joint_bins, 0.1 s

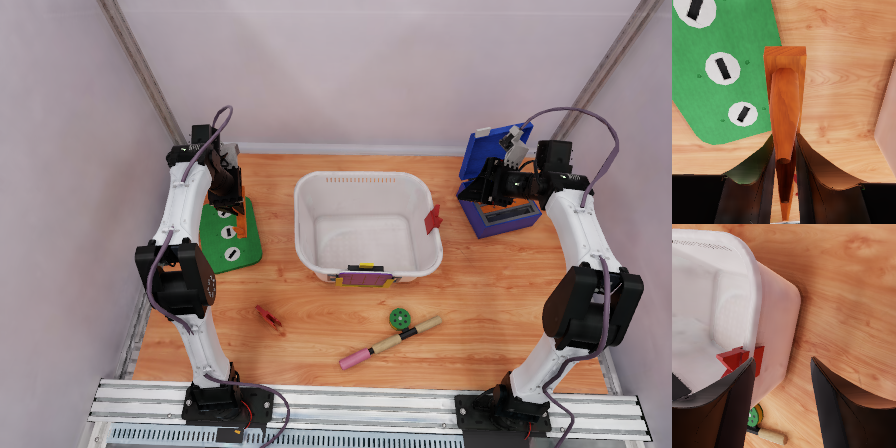R joints -8 107 95 -40 -43 4, 454 -247 197, 53 62 -58, 26 -77 -58, 44. L joints 5 117 113 -67 9 -1, 434 321 151, 32 -13 -94, 7 -99 16, 14. Camera -89 48 970, 51 3 -86, 3 -100 -1

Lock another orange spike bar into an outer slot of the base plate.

127 130 130 127 132 122 134 130 141 143 118 123 125 0
